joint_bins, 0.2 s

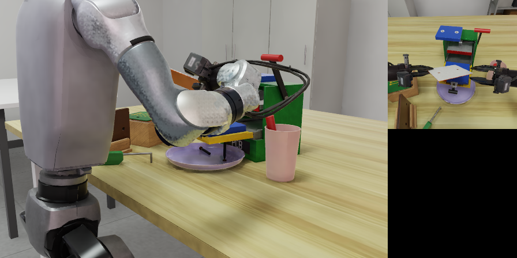R joints -18 -37 10 -2 6 -40 57, 261 -37 209, 23 97 -10, -56 4 -83, 28. L joints -35 67 -42 22 -19 -63 -36, 284 109 198, 28 -94 -21, 55 -2 83, 3. Camera -265 -676 291, 61 76 -22, 78 -62 0

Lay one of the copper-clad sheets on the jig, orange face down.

126 131 130 127 124 131 126 86 128 128 128 128 128 128 128 0
